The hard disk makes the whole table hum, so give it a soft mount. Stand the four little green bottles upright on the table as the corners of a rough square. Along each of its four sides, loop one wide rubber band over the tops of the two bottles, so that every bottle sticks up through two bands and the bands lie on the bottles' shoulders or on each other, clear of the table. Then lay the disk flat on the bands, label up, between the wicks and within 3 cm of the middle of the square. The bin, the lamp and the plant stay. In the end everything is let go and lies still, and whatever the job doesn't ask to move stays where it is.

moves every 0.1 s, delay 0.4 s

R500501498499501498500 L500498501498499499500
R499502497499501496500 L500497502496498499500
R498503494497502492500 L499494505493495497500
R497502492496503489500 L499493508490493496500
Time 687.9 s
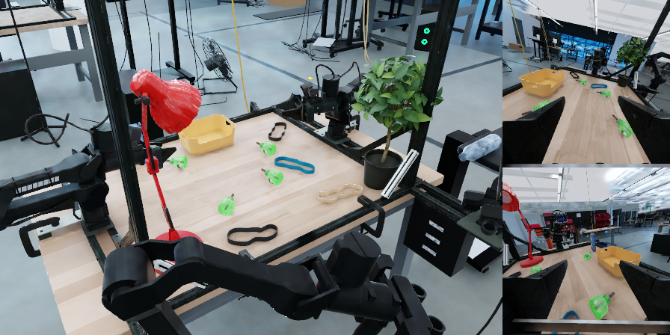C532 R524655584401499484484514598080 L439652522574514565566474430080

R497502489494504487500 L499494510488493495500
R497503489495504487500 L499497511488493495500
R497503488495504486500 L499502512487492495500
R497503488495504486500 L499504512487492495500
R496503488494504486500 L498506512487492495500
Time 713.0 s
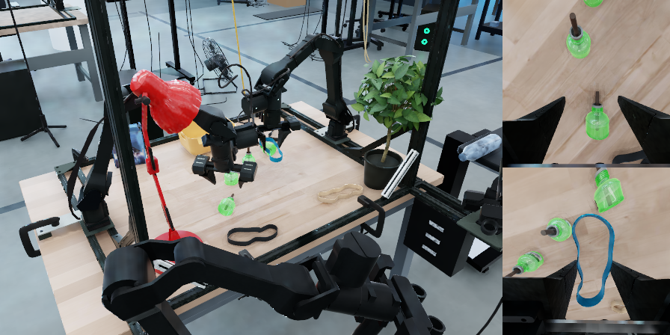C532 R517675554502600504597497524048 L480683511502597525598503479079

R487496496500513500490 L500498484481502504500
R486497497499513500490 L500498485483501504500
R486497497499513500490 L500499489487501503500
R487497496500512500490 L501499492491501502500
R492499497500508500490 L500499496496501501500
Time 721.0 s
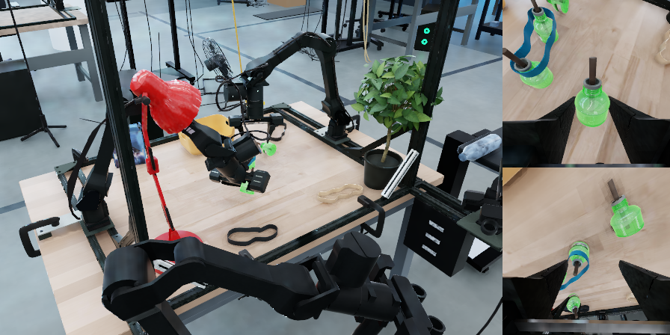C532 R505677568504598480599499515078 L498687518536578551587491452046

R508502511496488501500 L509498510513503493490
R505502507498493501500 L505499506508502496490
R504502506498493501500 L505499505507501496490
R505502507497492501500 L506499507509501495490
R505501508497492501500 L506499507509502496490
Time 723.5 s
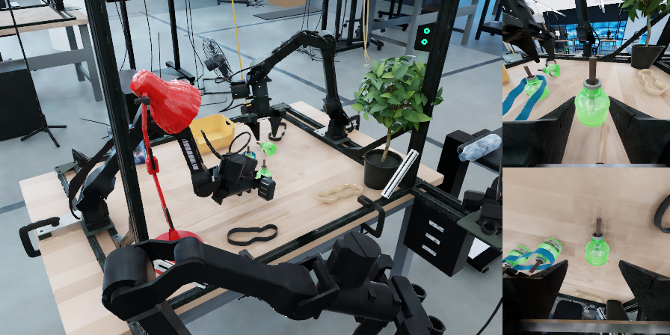C532 R516679583513593466576512564078 L511685531562526574577497436046

hold
hold
hold
hold
R500505498500500500490 L501504500
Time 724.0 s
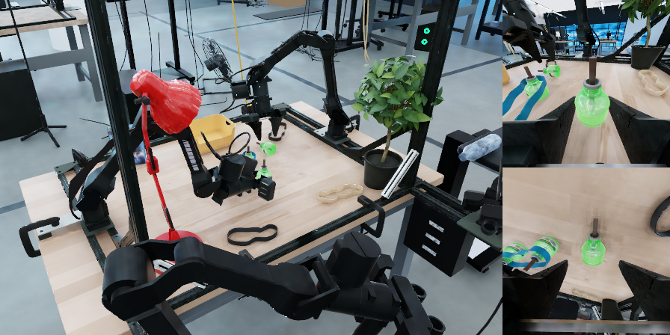C532 R517680584514593466574513566078 L511685531562525574577497436046

R500511497500500500490 L501508500499500502490
R501515496500500500493 L501510500498501502490
R502515496500500500495 L501509500
R502515496 L501509500499500501490
R502515496 L502509499499500502490
R501509497 L501506500
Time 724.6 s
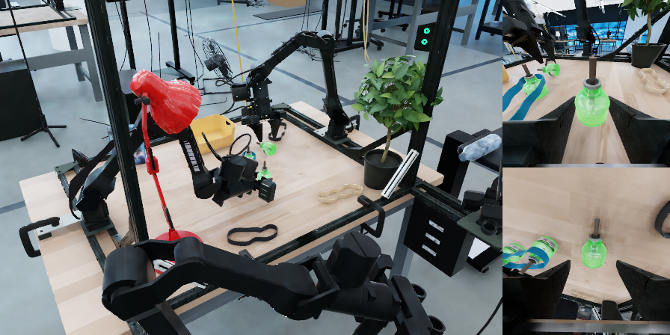C532 R518682583514593466573514567069 L512686531562526574577498436046

R501509498 L501505501
R501511497 L501507500
R502510498 L500506499
R500505499 L500503500
R500502499
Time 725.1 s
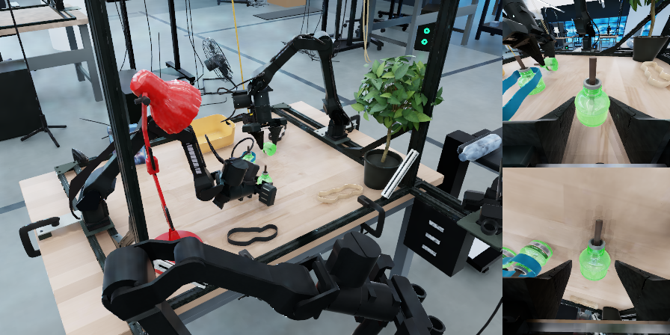C532 R519688582514593466573514567066 L512691531562529573577498436046

hold
R501501500500500500470 L500500499500500500523
R500501500500500500470 L501500499500500500523
R500498500500500499481 L499500498499500500517
R500496500499500500490 L497500498
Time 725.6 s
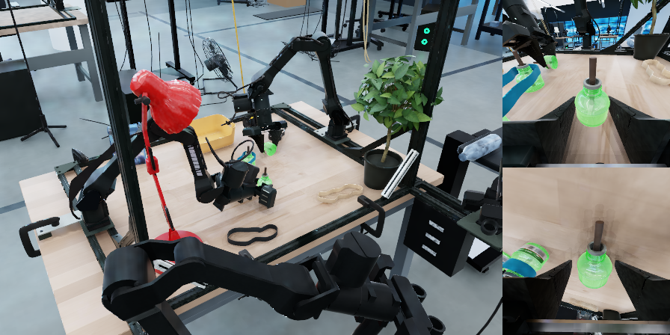C532 R519691581514593466573514567066 L512692531562529573577498436046

R500492500500500501490 L494500494
R501490499500500500490 L493498491
R501490497501498503490 L491498490
R501491495502497507490 L490497490
R502495492504495512490 L490497490
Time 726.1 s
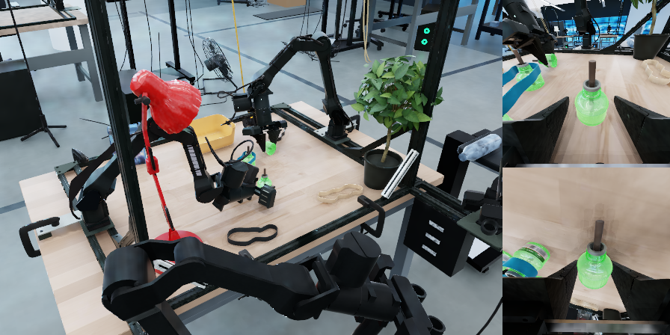C532 R519690581514593465573514567046 L511692530562529573577498436067

R502498489506493515490 L490498490
R502500488506492517490 L491498490
R502499488506492517490 L491497490
R502499489506492517490 L491497489500501500512
R502499488506492517490 L491496489499501501513
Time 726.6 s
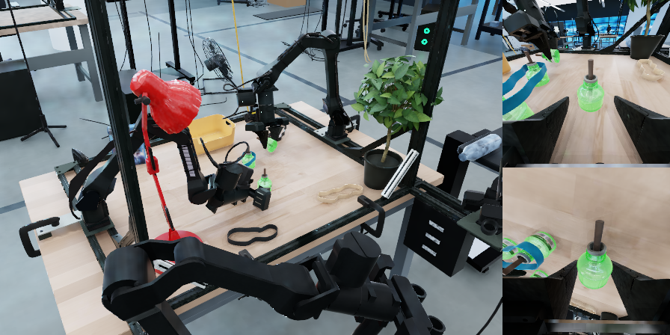C532 R520687578503596471566520573046 L506690525562529573577498436067

R503500488506492517490 L493495490498503502508
R502499488506492517490 L495495489498504503500
R502499488506493517490 L497494488497506504500
R502498487506492517490 L498494488497507504500
R502499488506492517490 L498493488497508504500
